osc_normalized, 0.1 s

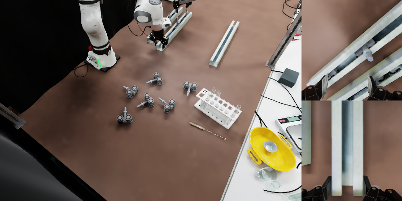R 257 -213 30, -1 14 -99, 100 2 0, 57. L 250 129 128, -14 12 -98, -65 -76 0, 70. Camera 843 -1145 870, -36 46 -81, 84 54 -7

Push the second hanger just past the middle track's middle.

[0.000, 0.000, 0.000, 0.000, 0.000, 0.000, 0.25, -0.004, 0.056, -0.001, -0.051, -0.030, -0.295, -0.73]
